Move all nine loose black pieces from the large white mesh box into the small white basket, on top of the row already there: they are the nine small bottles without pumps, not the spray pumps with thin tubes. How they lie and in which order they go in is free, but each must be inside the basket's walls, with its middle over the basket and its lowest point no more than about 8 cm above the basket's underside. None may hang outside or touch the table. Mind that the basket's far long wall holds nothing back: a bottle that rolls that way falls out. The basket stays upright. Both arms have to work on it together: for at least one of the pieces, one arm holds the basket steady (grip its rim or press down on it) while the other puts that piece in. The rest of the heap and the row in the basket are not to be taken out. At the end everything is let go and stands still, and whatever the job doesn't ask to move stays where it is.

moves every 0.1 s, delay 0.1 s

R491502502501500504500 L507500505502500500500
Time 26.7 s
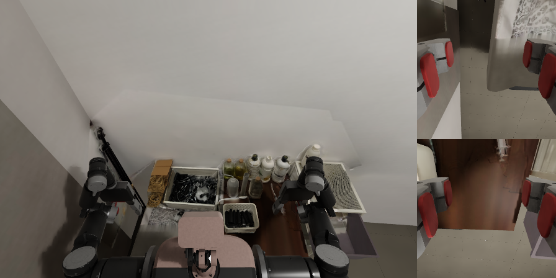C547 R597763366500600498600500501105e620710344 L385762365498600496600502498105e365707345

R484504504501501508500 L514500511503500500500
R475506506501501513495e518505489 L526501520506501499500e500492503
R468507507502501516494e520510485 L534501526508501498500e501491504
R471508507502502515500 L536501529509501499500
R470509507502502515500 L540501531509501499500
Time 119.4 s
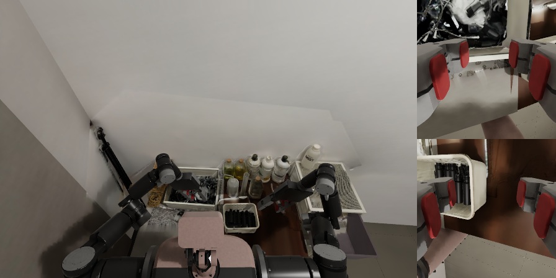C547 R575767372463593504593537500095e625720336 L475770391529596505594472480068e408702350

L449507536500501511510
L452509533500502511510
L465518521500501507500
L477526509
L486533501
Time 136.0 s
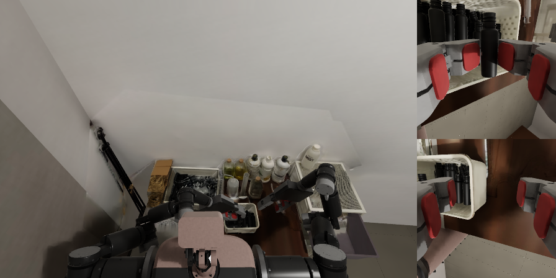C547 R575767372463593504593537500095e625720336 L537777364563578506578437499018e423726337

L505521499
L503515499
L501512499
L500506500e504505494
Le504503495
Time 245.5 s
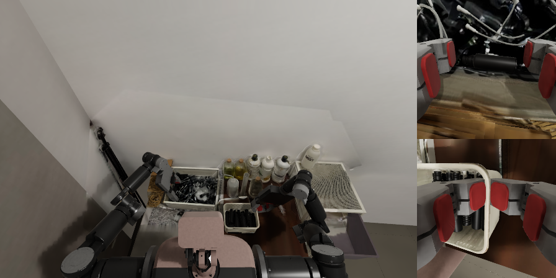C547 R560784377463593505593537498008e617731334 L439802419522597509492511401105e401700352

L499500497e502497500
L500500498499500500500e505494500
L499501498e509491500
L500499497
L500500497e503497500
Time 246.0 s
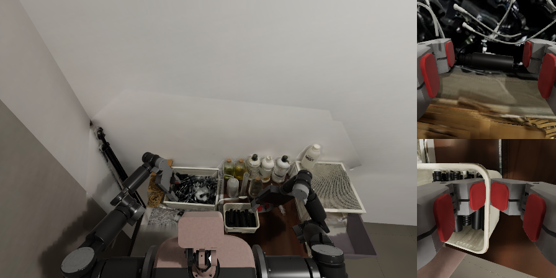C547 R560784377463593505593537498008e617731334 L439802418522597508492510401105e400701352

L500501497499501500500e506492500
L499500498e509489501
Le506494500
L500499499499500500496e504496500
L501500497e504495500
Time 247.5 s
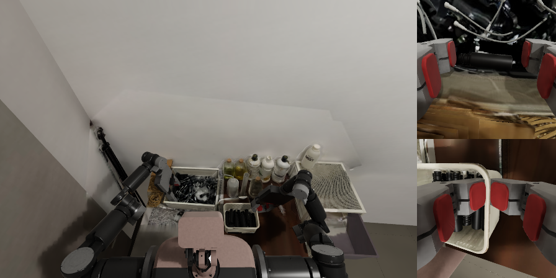C547 R560784377463593505593537498008e617731334 L438802416522597505491507401100e401700352

Le498504500
Le497504500
Le497505500
Le497505500
Le496506500
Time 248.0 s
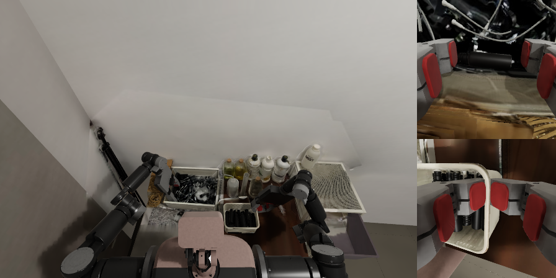C547 R560784377463593505593537498008e617731334 L438803415522597505491507401099e401699352

Le496506500
Le496506500
L500502496499500500495
L500503491498500500495
L500503489497501500500e497506500
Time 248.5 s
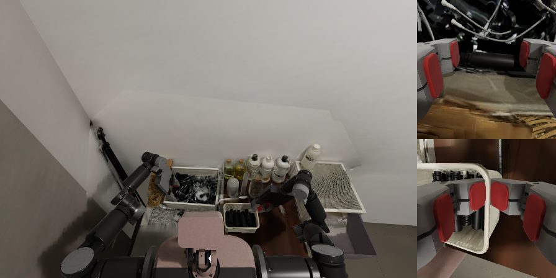C547 R560784377463593505593537498008e617731334 L438803414522597504491506401095e401699352

L499504488497501500496
L499503490
L499502492498500500500
L499504495498500500489e507492500
L499501499499500501489e506492500
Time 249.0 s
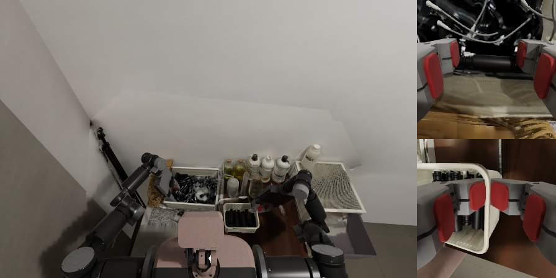C547 R560784377463593505593537498008e617731334 L438804410522598501491503400086e400702352

L500502500
L500502500500501500496
L500502500500501500487e498504500
L500502499e498505500
L500502498500500500509e498505500
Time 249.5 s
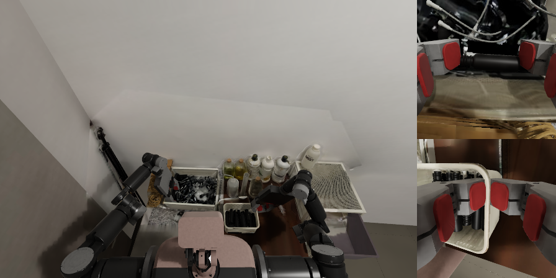C547 R560784377463593505593537498008e617731334 L438805410521598500490503401068e402699352

Le497505500
L504494500500499500508
L508488500500499500509
L509476500500500500509
L508467500501500499509e499490501
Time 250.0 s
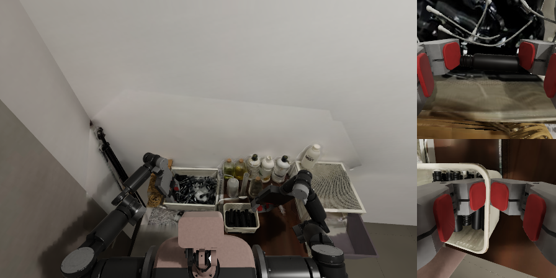C547 R560784377463593505593537498008e617731334 L439804409521598500490502400067e402700352

L509455502502500499509
L509448502502500500509e502476501
L509450502502500500508
L509455502502501499508
L506469501501500500509
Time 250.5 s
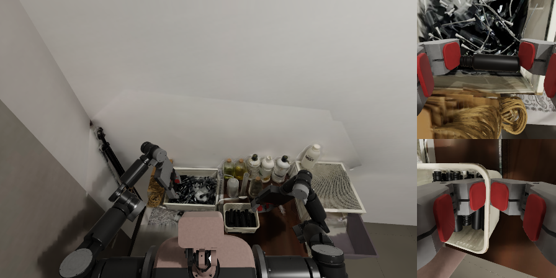C547 R560784377463593505593537498008e617731334 L444779409522598502490504401067e402691352

L504481501501500500509
L502492500500500500509
L501498500499500500509
L501499500499501500509
L501499500499501500509
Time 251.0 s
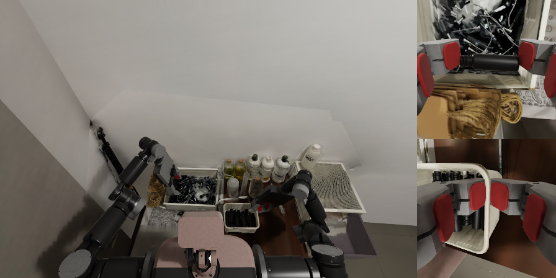C547 R560784377463593505593537498008e617731334 L445771410522597504491506401067e403687352

L500500500499500500509
L500500501499500500509
L501500500499500500509
L501500500499500500509
L500500500499500500509
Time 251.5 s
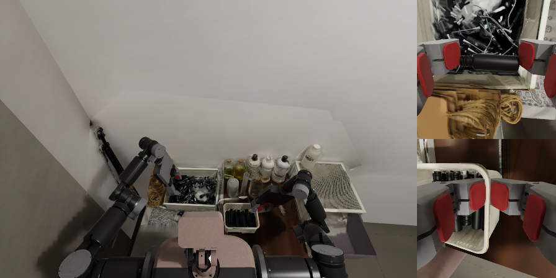C547 R560784377463593505593537498008e617731334 L446771410522597504491506401067e404687352

L499500500499500500509
L500500501499500500509
L500500501499500500509
L500500500499501500509
L500500500499501501509
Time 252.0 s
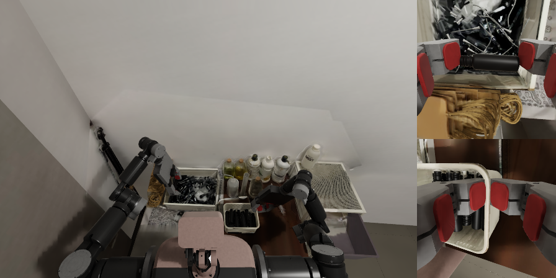C547 R560784377463593505593537498008e617731334 L446771410523597504491506401067e404688352

L500500501499500501509
L500500501499500500509
L500500500499500500509
L500499500499500500509
L508499494500499499509
L518499488500499498509
L531499479500498495509
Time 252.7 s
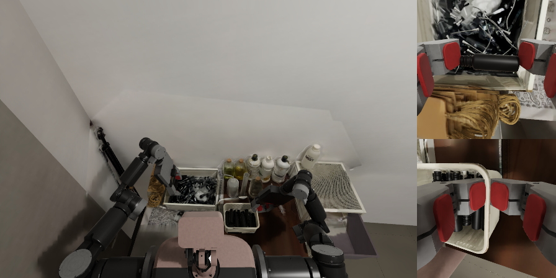C547 R560784377463593505593537498008e617731334 L446770409522597504491506401067e404690352

L542497471500497493509
L550498465500497492509
L554497462499496492509
L556496461499496492509
L556496461500497492509e511524490
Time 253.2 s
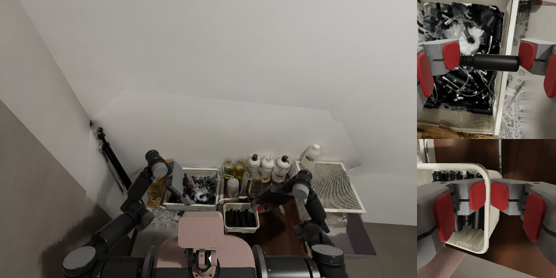C547 R560784377463593505593537498008e617731334 L472768391535593505500506400067e410710348

L556496461500497492509e507520492
L552497461500497492509
L555497463500496492509
L558498465499496492509e512512491
L559500474501498491509e505508494
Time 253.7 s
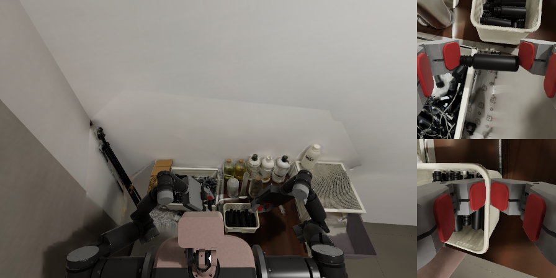C547 R560784377463593505593537498008e617731334 L502766371549587508509505401067e419721342

L556504484503500492509
L556507493503500492509
L556508499504500491509
L543513502503500494509
L532516502502501497509e505503495
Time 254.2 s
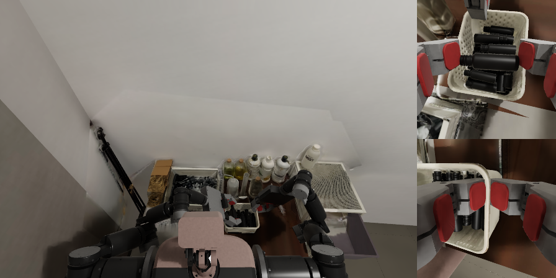C547 R560784377463593505593537498008e617731334 L532768367562577514511508401067e424726337

L519518504502500499509e502503497
L510519504502500500509
L504516502501500500509
L500511500500500500509
L499505500500500500509
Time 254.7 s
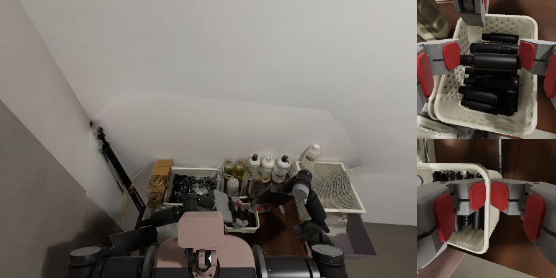C547 R560784377463593505593537498008e617731334 L541776368564576515511511401067e426728335

L500502500500500500509
L500500500500500500509
L500500501500500500509
L500500501500500500509
L500500500500500500523
L500500500500500500523
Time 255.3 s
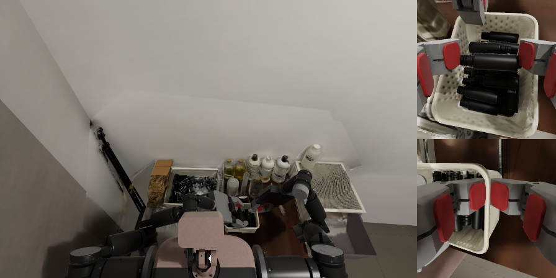C547 R560784377463593505593537498008e617731334 L541777368564575515511511401071e425728334

L500500500500500500505
hold
hold
hold
hold
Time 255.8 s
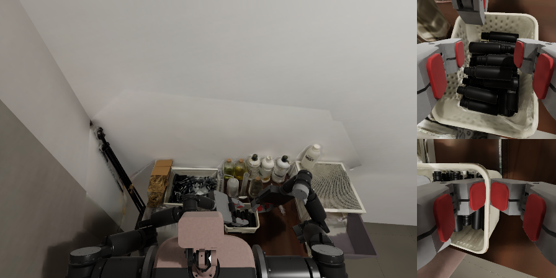C547 R560784377463593505593537498008e617731334 L541777368564575515511511401079e425728334

hold
hold
hold
hold
hold
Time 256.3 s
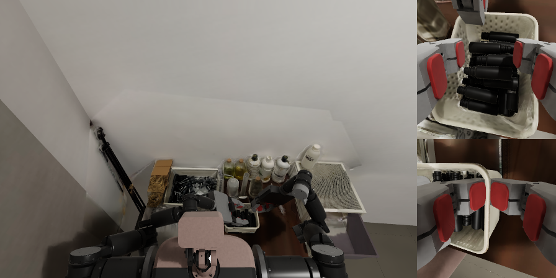C547 R560784377463593505593537498008e617731334 L541777368564575515511511401077e425728334

L500500501500500500505
hold
hold
L500500500500500500505
hold
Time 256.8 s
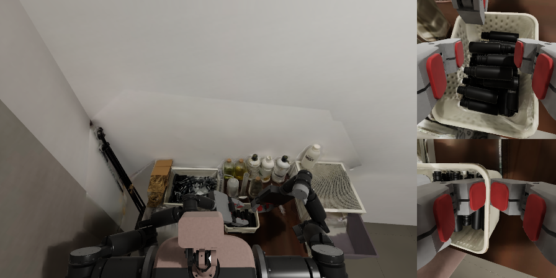C547 R560784377463593505593537498008e617731334 L541777368564576515511511401080e425728334

hold
hold
hold
hold
hold
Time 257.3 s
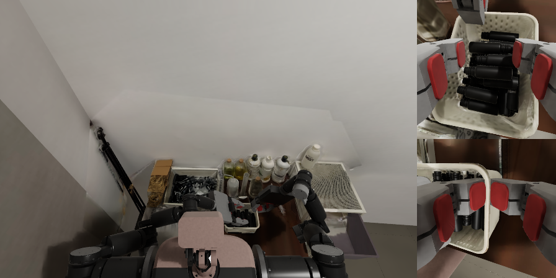C547 R560784377463593505593537498008e617731334 L541777368564576515511511401078e425728334

hold
hold
hold
hold
hold
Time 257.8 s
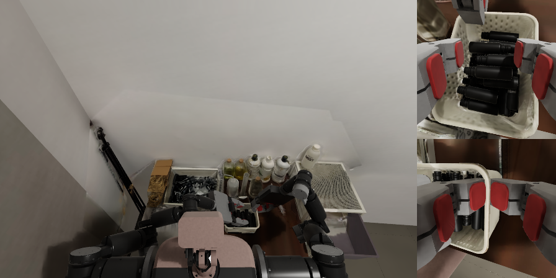C547 R560784377463593505593537498008e617731334 L541777368564576515511511401080e425728334

hold
hold
hold
hold
L500500500500500500505
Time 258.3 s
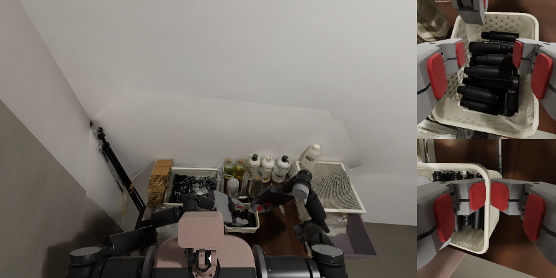C547 R560784377463593505593537498008e617731334 L541777368564576515511511401078e425728334

hold
hold
L500500499500500500505
hold
hold
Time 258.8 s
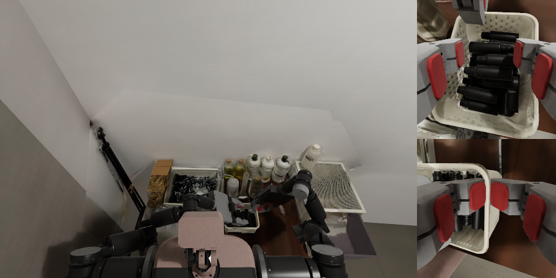C547 R560784377463593505593537498008e617731334 L541777368564576515511511401077e425728334

L500500500500500500505
hold
hold
L500500500500500500505
hold
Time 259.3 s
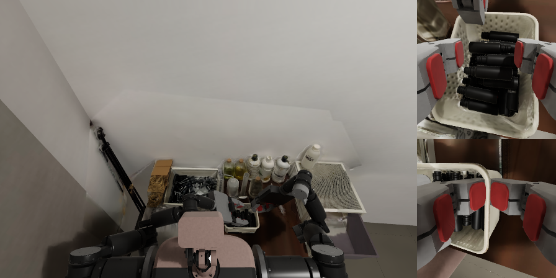C547 R560784377463593505593537498008e617731334 L541777368564576515511511401080e425728334

L500499500500500500508
L500499500500500500511
L493492500500500501505
L485484500500500502506
L475481499494493501500
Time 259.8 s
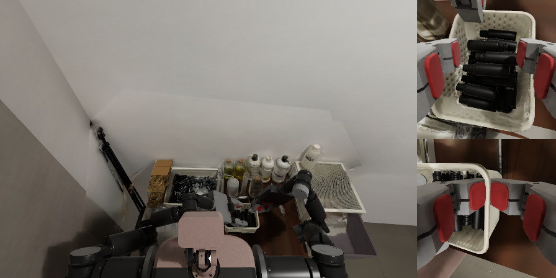C547 R560784377463593505593537498008e617731334 L539776367563576515510511401090e425728335

L467483498488486502500
L463485497484481502500
L461485496481478502505
L461488501481478502500
L462490506481478502500e487487514
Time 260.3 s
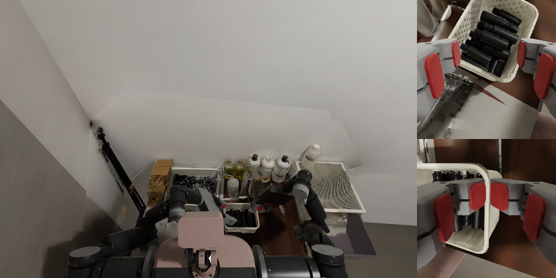C547 R560784377463593505593537498008e617731334 L519769366555583511541485410089e424726337

R501500501500500500516 L458494517487476502496e478490516
R500499500500500500516 L453497530494475504493
R500500500500500500521 L454501536496474504496
R500500500500499500516 L456503542496474503494
R502490500500500500505 L455504544495474504493e481488513
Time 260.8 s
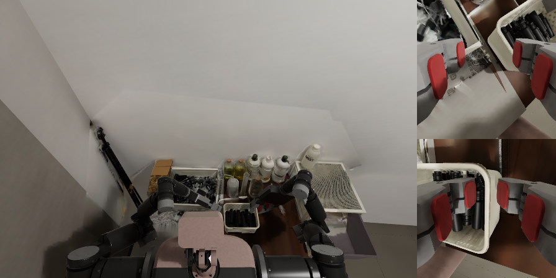C547 R560784376463593505593537498037e617731335 L496767378544588518577473443075e417722342

R504481500 L455504544495473504500e480483515
R505474500 L454503546496474504500
R505470500 L455504545496474504492
R510471499501499500512 L455503544495473504490
R516474497500499500512 L455503543495473504500e493471511
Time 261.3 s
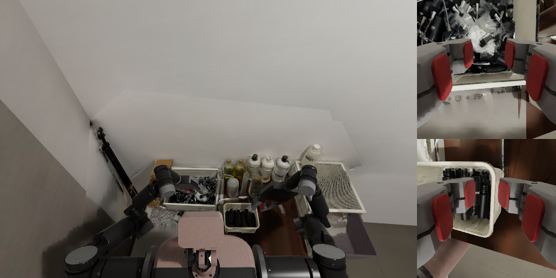C547 R562774375463593504593537498039e617725338 L475770400528592527596476485052e411716346

R524485495500500500535 L455503544495474504493e495466510
R530494493500501500531 L453503545496474505493
R525499493500500500525 L461508537496476504500
R517500495500500500514 L468513530496478503494
R508500497500500500505 L477520520499488501500
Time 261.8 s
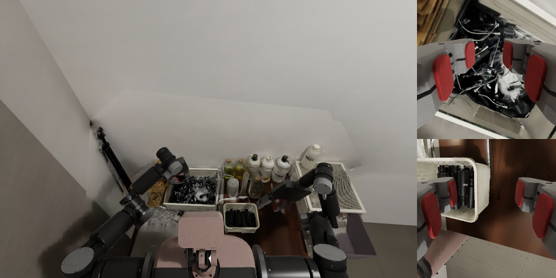C547 R574767373463593504593537499093e624720337 L449775424505596526591485538040e411699350

R502500500 L484525511502497500506
L491533506
L492535502501500500500e484527500
L494526501501500500505e486521500
L494519500
